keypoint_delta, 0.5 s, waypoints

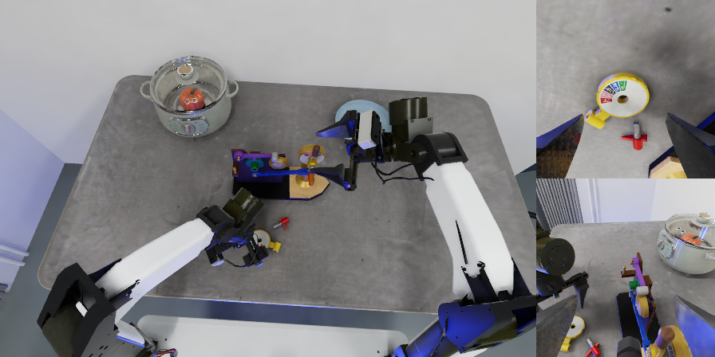R 113 521 331, -88 43 19, 21 -1 98, 87. L -26 759 214, 27 95 14, -42 -1 91, 74. Camera 820, 1 89 46, 100 -1 0

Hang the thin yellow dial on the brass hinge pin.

R499500499500499495501501504 L513548505497500502502499494
